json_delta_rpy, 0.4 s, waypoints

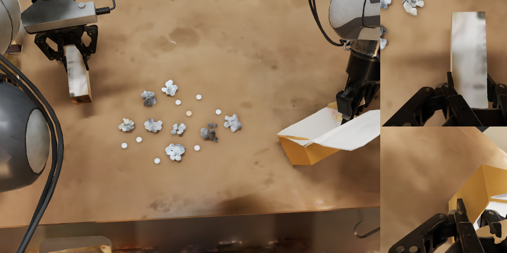R 415 -364 65, -56 13 -82, -36 85 39, 17. L 637 231 78, -41 -2 -91, -6 100 1, 41. Camera 120 37 851, 39 -6 -92, -14 -99 0

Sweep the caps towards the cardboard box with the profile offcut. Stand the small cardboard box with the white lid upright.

{"right": {"position": {"x": -23.8, "y": 0.3, "z": -7.0}, "rotation": {"roll": 6.9, "pitch": -14.4, "yaw": -4.0}, "grip": 0.19}, "left": {"position": {"x": 3.1, "y": -28.8, "z": 2.0}, "rotation": {"roll": -0.9, "pitch": 0.9, "yaw": 22.7}, "grip": 0.01}}
